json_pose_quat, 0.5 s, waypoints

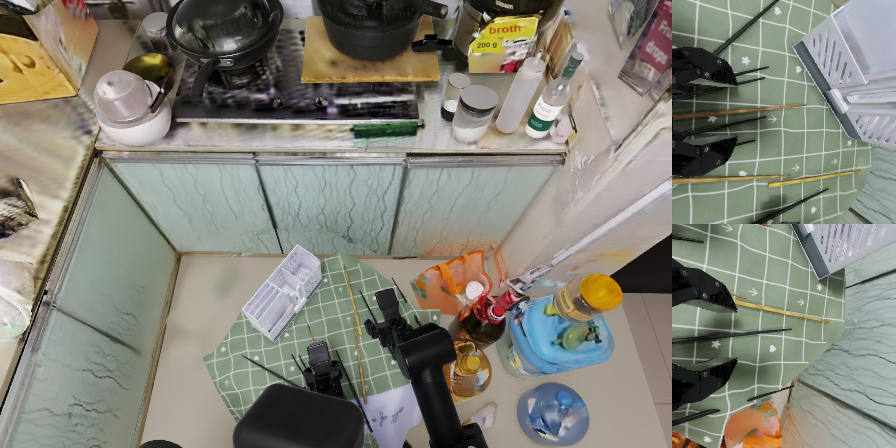R 432 -158 77, 49 17 -86, 35 -94 1, 29. L 291 7 73, 48 11 -87, 27 -96 2, 29. Camera 73 -44 1312, 48 2 -87, 2 -100 -1
{"right": {"position": [0.432, -0.158, 0.077], "rotation": [0.043, -0.948, -0.171, -0.266], "gripper": 0.029}, "left": {"position": [0.291, 0.007, 0.073], "rotation": [0.023, -0.957, -0.134, -0.256], "gripper": 0.029}}

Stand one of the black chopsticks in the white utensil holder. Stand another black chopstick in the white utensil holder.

{"right": {"position": [0.487, -0.137, 0.035], "rotation": [0.031, -0.960, -0.233, -0.149], "gripper": 0.019}, "left": {"position": [0.306, -0.056, 0.033], "rotation": [0.027, -0.961, -0.230, -0.152], "gripper": 0.019}}
